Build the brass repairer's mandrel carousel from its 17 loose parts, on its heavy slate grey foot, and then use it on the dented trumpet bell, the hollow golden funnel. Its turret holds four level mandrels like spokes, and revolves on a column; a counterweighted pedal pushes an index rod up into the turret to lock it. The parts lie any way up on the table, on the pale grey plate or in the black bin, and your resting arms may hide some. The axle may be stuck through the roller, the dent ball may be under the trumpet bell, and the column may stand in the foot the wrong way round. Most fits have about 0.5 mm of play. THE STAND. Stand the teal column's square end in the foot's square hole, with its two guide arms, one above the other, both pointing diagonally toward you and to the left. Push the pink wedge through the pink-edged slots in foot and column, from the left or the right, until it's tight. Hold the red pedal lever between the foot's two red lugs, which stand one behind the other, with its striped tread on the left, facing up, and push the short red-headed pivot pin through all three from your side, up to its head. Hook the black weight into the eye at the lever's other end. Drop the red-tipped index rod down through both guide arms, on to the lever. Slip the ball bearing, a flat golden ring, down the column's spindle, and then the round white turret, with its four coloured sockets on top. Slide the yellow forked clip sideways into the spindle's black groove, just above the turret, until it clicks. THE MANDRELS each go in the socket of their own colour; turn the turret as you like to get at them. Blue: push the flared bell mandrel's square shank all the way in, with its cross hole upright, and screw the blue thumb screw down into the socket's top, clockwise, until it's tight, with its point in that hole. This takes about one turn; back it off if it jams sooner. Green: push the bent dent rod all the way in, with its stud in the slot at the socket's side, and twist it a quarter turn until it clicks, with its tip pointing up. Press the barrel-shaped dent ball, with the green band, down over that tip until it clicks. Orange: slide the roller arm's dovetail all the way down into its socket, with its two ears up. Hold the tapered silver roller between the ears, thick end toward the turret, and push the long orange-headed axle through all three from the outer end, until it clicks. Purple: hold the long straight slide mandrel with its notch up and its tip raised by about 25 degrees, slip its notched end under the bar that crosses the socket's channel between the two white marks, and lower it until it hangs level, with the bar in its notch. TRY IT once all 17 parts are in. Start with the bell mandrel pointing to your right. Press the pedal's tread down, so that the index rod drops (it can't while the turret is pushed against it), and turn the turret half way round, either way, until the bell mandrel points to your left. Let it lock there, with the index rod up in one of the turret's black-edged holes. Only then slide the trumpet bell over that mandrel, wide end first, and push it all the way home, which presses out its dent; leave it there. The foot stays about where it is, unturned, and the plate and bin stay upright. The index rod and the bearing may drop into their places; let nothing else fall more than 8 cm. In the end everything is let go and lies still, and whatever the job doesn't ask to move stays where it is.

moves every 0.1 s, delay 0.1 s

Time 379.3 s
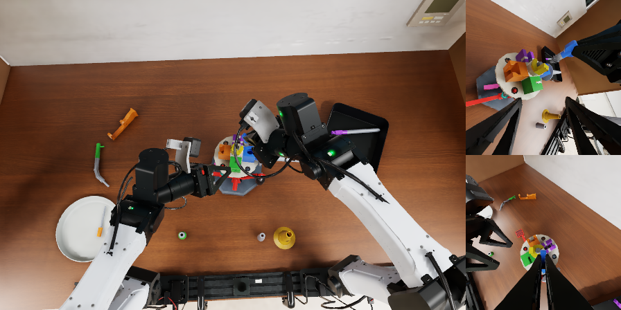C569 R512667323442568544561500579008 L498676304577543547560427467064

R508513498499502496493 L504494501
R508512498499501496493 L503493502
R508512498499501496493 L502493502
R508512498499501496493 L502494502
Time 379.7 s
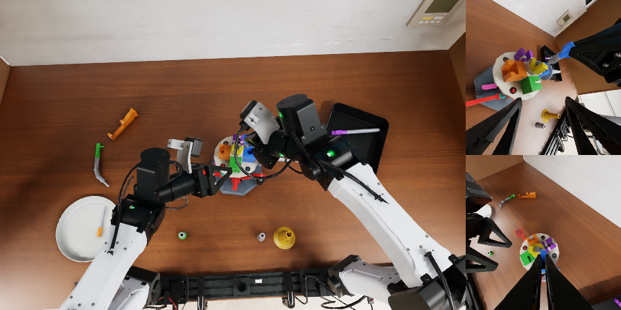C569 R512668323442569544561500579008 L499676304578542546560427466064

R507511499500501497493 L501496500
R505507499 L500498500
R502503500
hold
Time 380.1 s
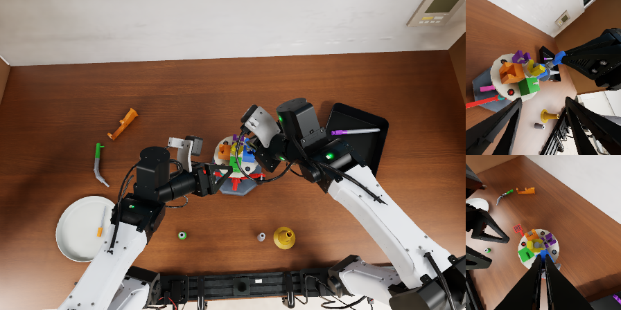C569 R514671322444571544561499579008 L499675304579542546559427466064

hold
hold
hold
hold
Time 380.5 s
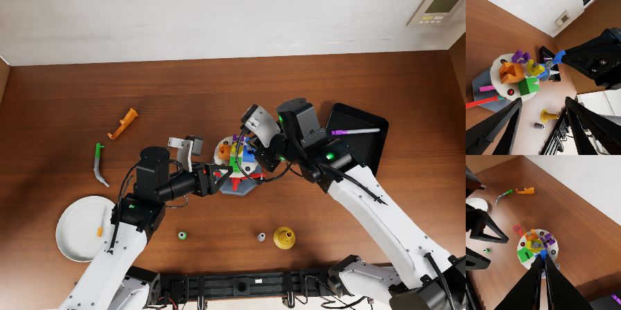C569 R514671322445570545561498579008 L499675304579542546559427465064

R502502500499501501493
R505504499498501502493
R506506499497501504493
R505504500497501504493
R502502499497500503493
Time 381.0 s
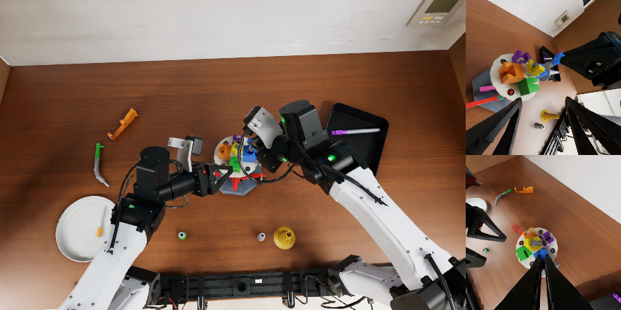C569 R515672322445570545562499578008 L499675304579542546559427465064

R499499498498499503493
R499499498498499503493
hold
R499499499498500503493
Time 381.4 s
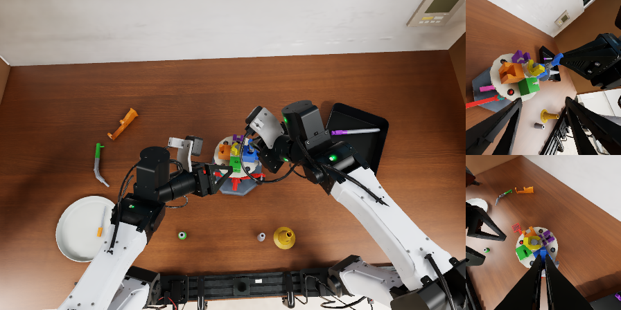C569 R516672322444570544562501578008 L499675304579542546559427465064

R499499500497500503493
R499500500498500502493
R499500500500500500493
hold
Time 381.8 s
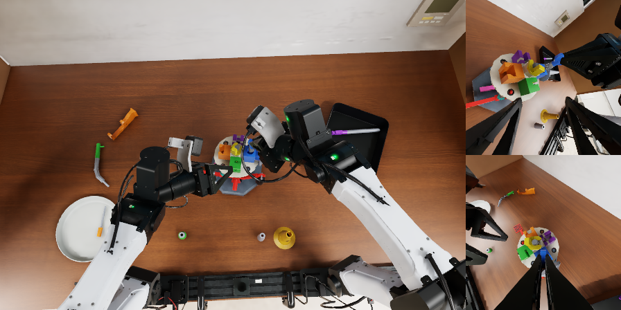C569 R516672322442569543562503579008 L499675304579542546559427465064

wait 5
R502501502500501498493
R503501503500502498493
R501500502
R499500500500500500493
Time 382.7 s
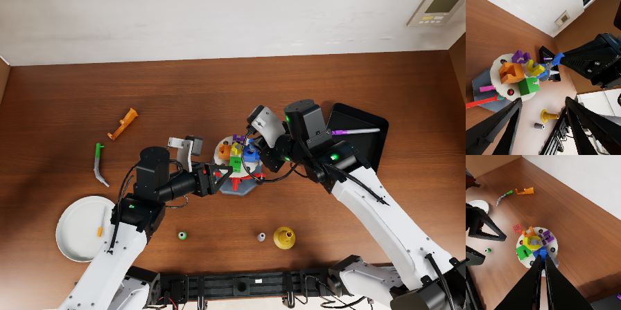C569 R516672322443569544563502578008 L499675304579542546559427465064

hold
hold
R498499499
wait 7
R496499498500499502493
R494498497501498503493
R494499497501498503493
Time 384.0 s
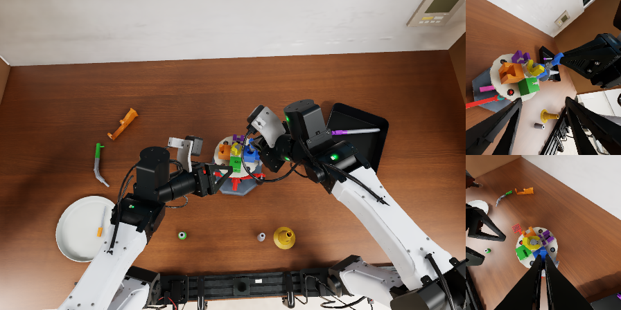C569 R516672322443569544563502578007 L499675304579542546559427465064

R497501496
R499503496
R500504496
R500504497
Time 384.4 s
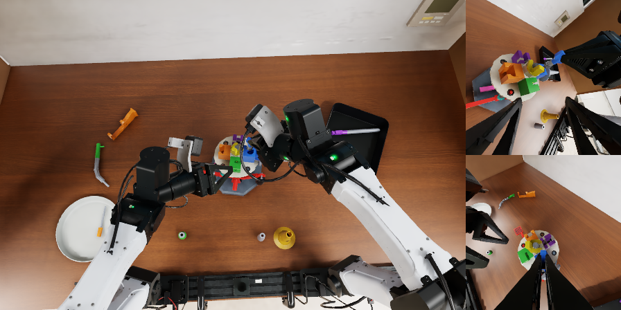C569 R514671322441567544562503579007 L499675304579542546559427465064

R501504497
R501502497
R500500498
hold
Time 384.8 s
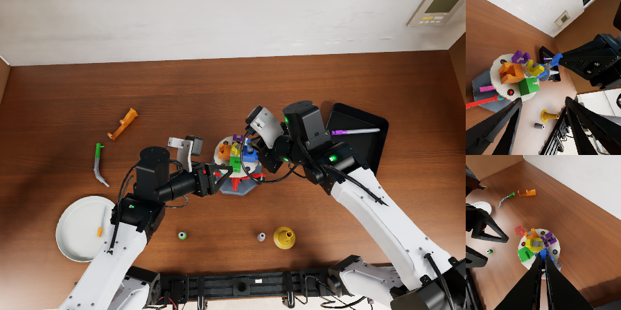C569 R515672322441568543561503579007 L499675304579542546559427465064

R500500500
R501502500
R501503500
R501503500
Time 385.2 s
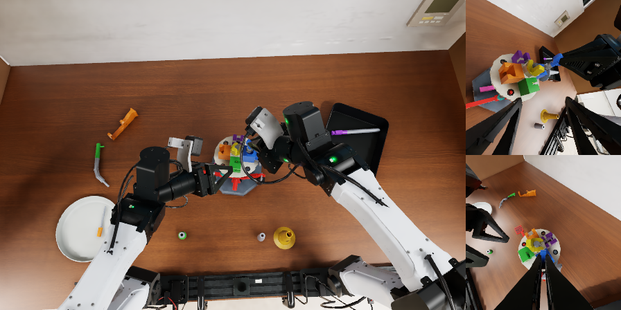C569 R514673322440568544561503579007 L499675304579542546559427465064

R501502501
R501502501
R501502501
R501503500
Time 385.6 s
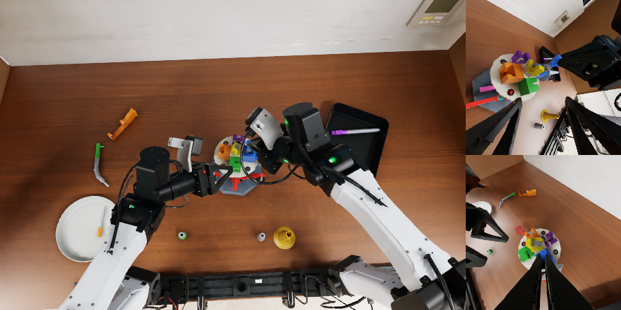C569 R514673321440567544561503579007 L499675304579542546559427465064

R501502500
hold
hold
hold
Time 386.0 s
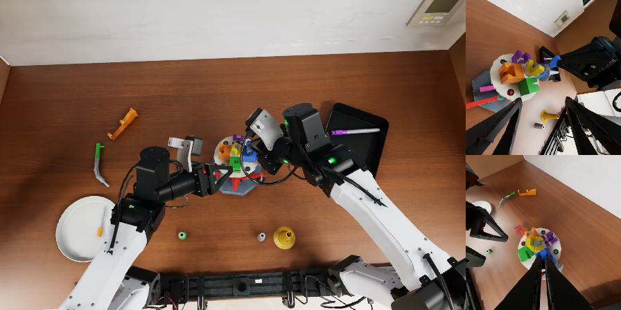C569 R514674321440568543561503579007 L499675304579542546559427465064

R501501501
R501502501
R501504501
R501506501
R501507501
R501509501
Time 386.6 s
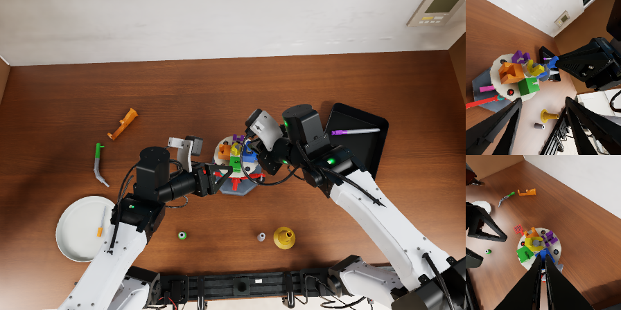C569 R514675322440567544561503579007 L499675304579542546559427465064

R501509500
R502509500
R502509500
R502509500
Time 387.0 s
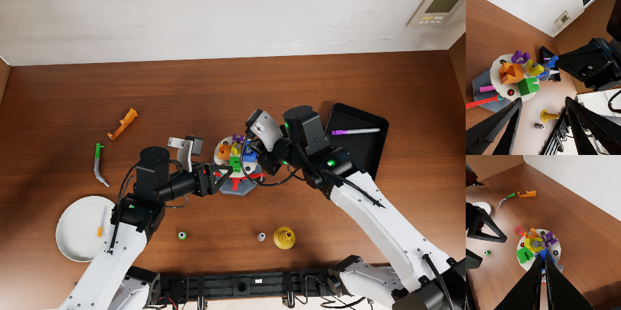C569 R514675322439566545561502579007 L499675304579542546559427465064

R502509500
R502509500
R502508500
R502508500
R501508500
R501508500
R501508500
R501508499
R501507499
R501507499
R501507499
R501507499
R500507499
R500507499
R502505500499500497493
R504503500499499496493
R503503501498499496493
R500502501498499497493
R500503502497500498493
R501504503497500499493
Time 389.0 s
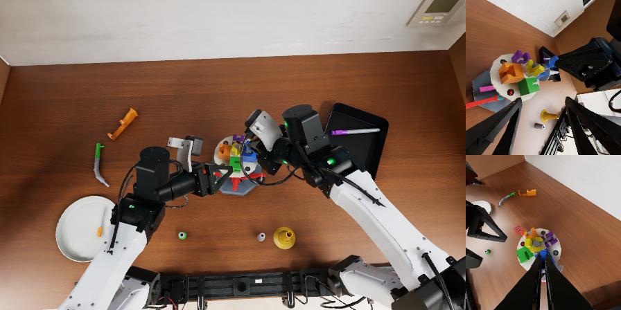C569 R514675322440567544560502580007 L499675304579542546559427465064

R501504503
R501505503498500501493
R502505502499500500493
R503506501500500500493
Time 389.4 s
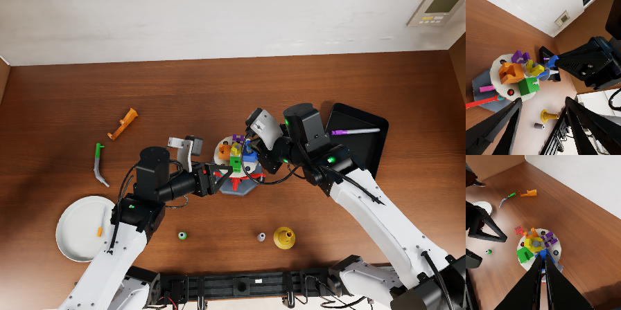C569 R514675322439566543560504580007 L499675304579542546559427465064

R502506499501500498493
R501506497501500497493
R501506499500500496493
R501506500499501496493
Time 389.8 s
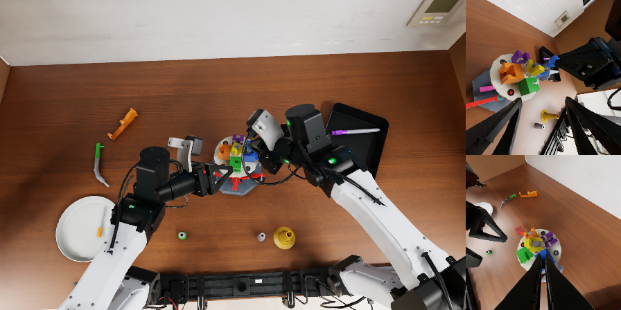C569 R514675322438565543560504580007 L499675304579542546559427465064

R501506500499501497493
R500505500499500497493
R501506500498500497493
R501506500499500497493
R501505501499501497493
R501506501499501496493
R501506500499501496493
R501505501499501497493
R500505500499500497493
R500505500499500497493
R501505500499501497493
R501505501499501497493
R501506500499501496493
R501501500499500498493
R500495500500500500493
R500489501
R500484501
R500484502
R499484503
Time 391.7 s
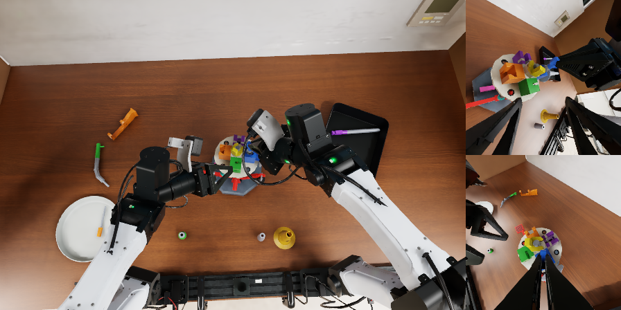C569 R515675321439567542560505580007 L499675304579542546559427465064

R499485504503500501493
R499485504503500501493
R499485504503500501493
R498485504503500501493
R498485504504500502493
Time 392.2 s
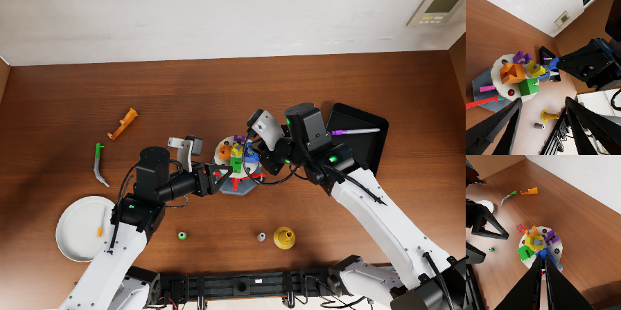C569 R515675321439568541560506580007 L499675304579542546559427465064

R498485504504500502493
R498486503504500502493
R499489503504500502493
R500493501
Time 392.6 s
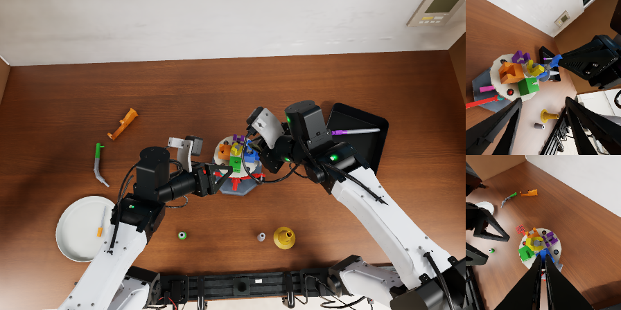C569 R515673322439567542560505580007 L499675304579542546559427465064

R500494501
R500495500
R500495500
R500497499
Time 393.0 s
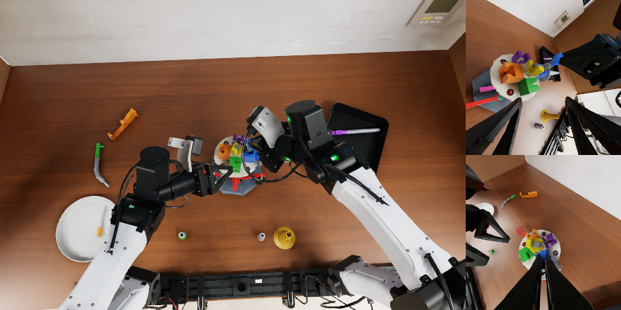C569 R515672322438566543560505580007 L499675304579542546559427465064

hold
hold
hold
R500502500
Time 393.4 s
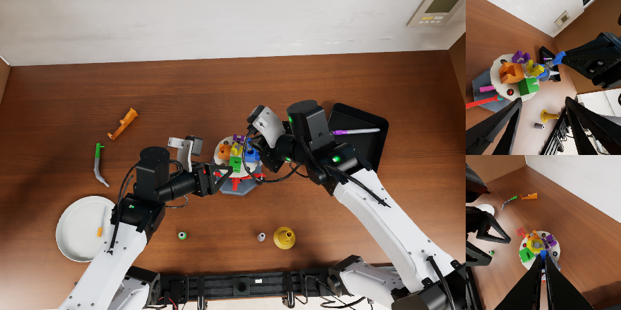C569 R515671322438565543560504580007 L499675304579542546559427465064

R500502500
R500502500
hold
R500502500
R500502500
R500502500
R502502500
R503502500
R503505499
R502507498
R502510498
R502513497
R502511497
R502509497
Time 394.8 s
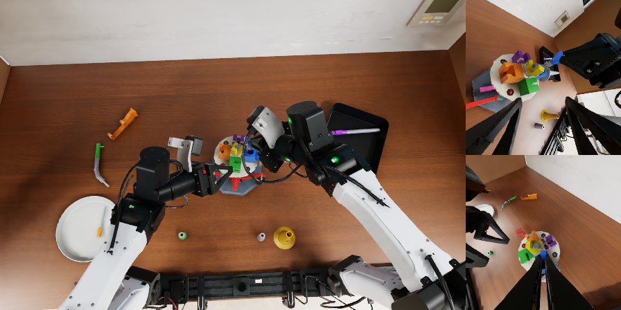C569 R514672322438565544560503580007 L499675304579541546559427465064

R502508497
R502507497
R502507497
R502507497
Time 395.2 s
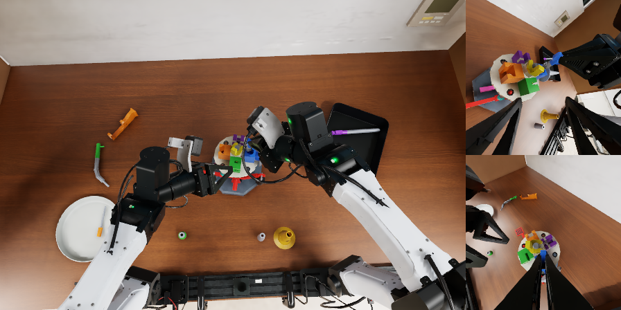C569 R514672322438565544560504580007 L499675304579541546559427465064

R502505497
R502502498
R501500499
hold
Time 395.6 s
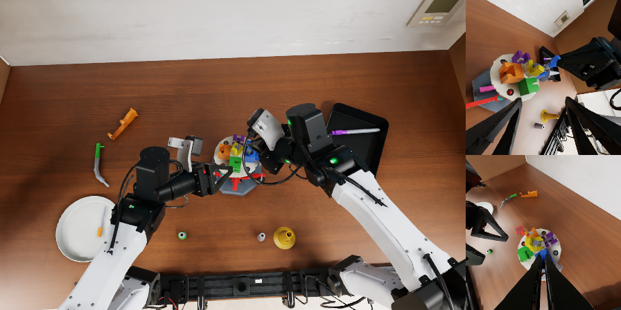C569 R515674322438566543560504580007 L499675304579541546559427465064

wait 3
R501502500
R501502501
R501504501
R500505501
R499507500
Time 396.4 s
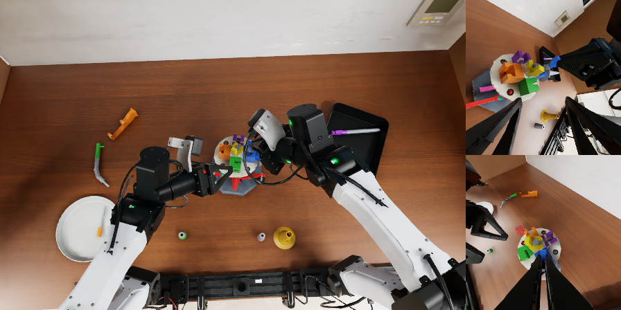C569 R515675321438566543560504580007 L499675304579541546559427465064

R499507501
R499505500
R499505500
R499505500
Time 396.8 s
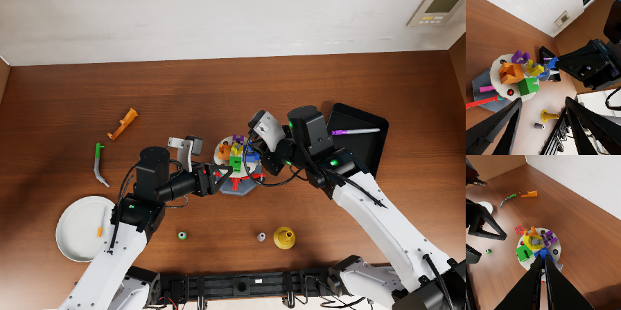C569 R515675322438565543560504580007 L499675304579541546559427465064

R499505500
R499505500
R499505500
R499505500
R499504500
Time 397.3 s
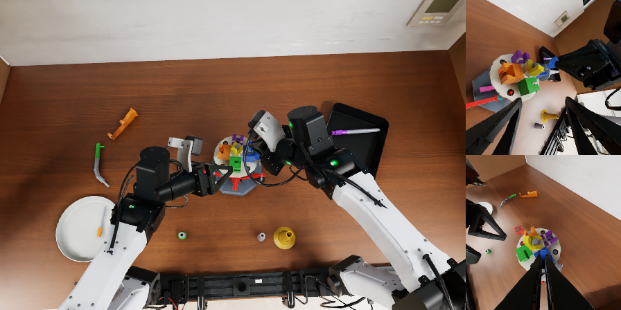C569 R515675322437565544560503580007 L499675304579541546559427465064

R500504500
R500504500
R500504500
R500504500
R500504500
R500504500499500499514
R500504500499500499507
R500504500
R500497500
R500490501503501501500
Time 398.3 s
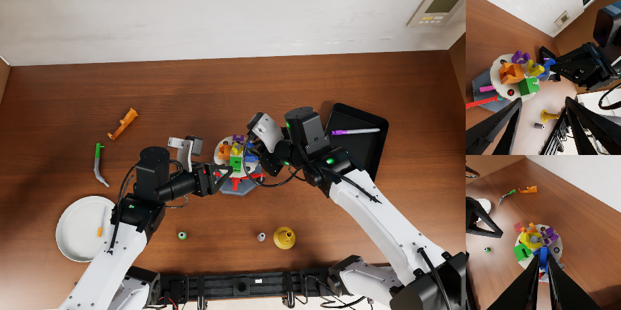C569 R515679322439567541560505580014 L499675304579541546559427465064

R500489501503501501500
R501490501503501501500
R501490501503501501500
R501491501
R500494502
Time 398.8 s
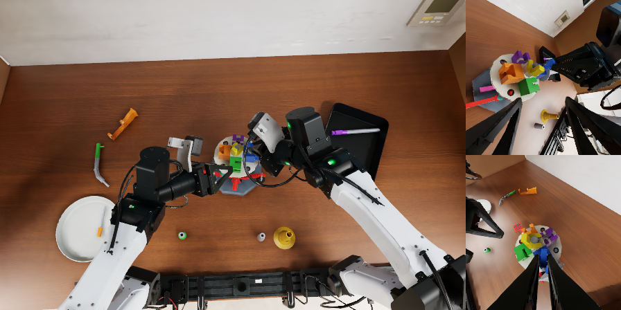C569 R516678321438566543560504580014 L499675304579541546559427465064

R500497502
R499497502
R499497501
R499497501
R499497502
R499497501
R499497501
R500498501
hold
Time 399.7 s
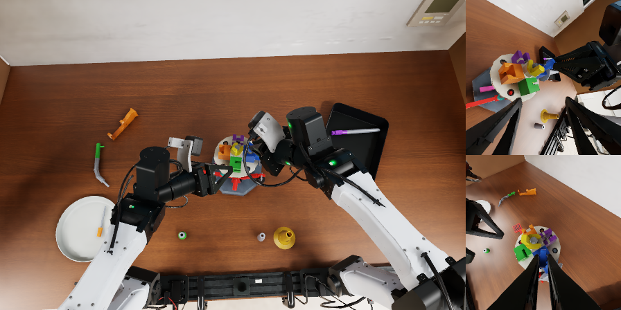C569 R516677322439566544560503580014 L499675304579541546559427465064

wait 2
R507510492489503490500
R515521483478505480500
R511518489477506475500
R505512498481504475500
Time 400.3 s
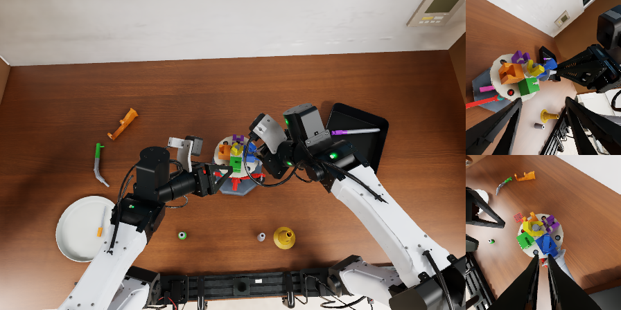C569 R520679317450580533563508577014 L499675304579541546559427465064

R499505507485503476500
R497503510487502476500
R495505510489500477500
R495507510491499479500
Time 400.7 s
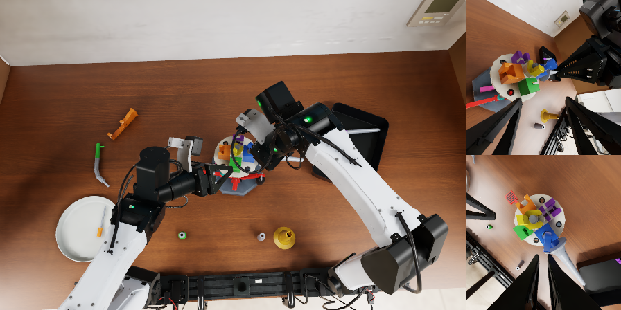C569 R520678316474595515567507574014 L499675304579541546559427465064

R496508509493499481500
R496508507493499483500
R493509509496499487500
R489510512498498490500
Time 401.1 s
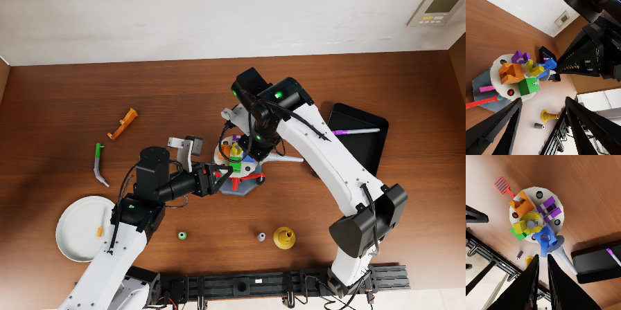C569 R518677318491599505566502575014 L499675304579541546559427465064

R492510508498499493500
R496510503498499495500
R499510500498499496500
R500509498498499496500
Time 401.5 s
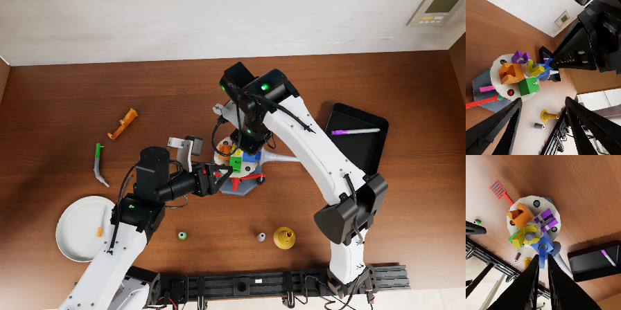C569 R516678322495600506566498575014 L499675304579541546559427465064

R500510498497499496500
R499510497497499497500
R499509498498499498500
R500506498
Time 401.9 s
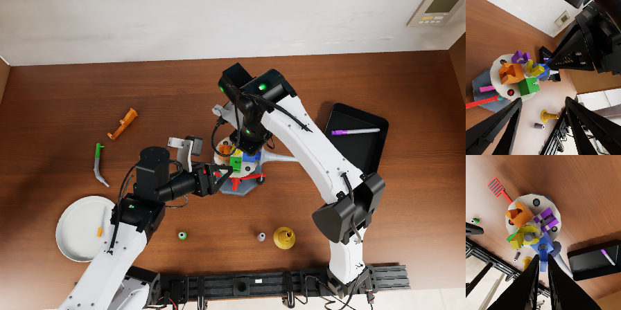C569 R516679321497600505565498576014 L499675304579541546559427465064

R501505498
R501505498
R501505498
R501504498
R500502499
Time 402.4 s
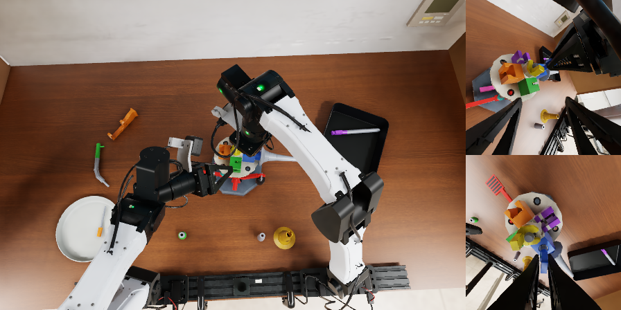C569 R516679321498600504565498576014 L499675304579541546559427465064

hold
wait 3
R501502500499521499500
R502504500498541499500
R502504500498551500500
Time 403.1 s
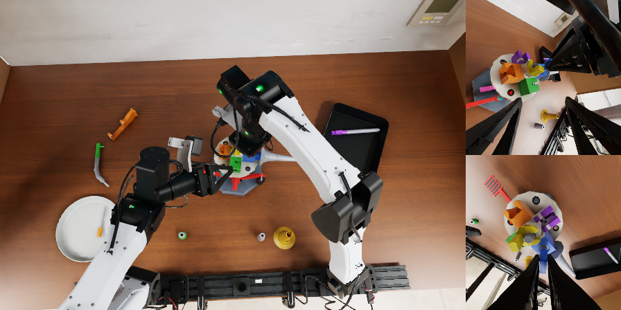C569 R516680321499600504571498570014 L499675304579541546559427465064

R503502500498553500500
R502500500499552500500
R502499501500552501500
R502499501500552501500
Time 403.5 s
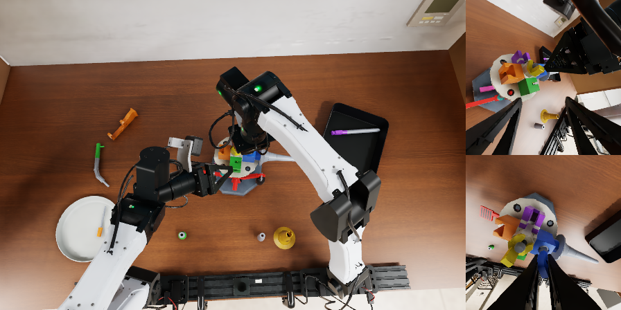C569 R516681320501600502596498528014 L499675304579541546559427465064

R502498501500552501500
R501497501500551501500
R501497502500551501500
R501497502500551501500
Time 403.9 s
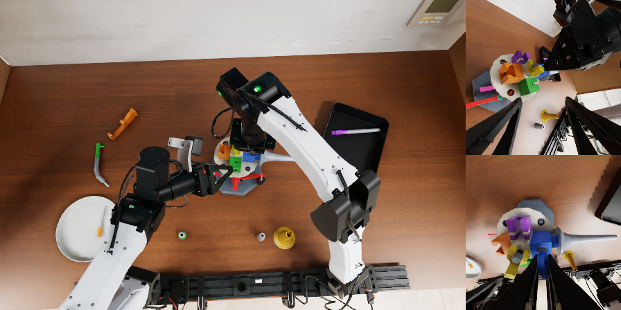C569 R516682319503600500598498480014 L499675304579541546559427465064

R501497502500552501500
R501497502500552501500
R501497502500552501500
R501498502500549501500
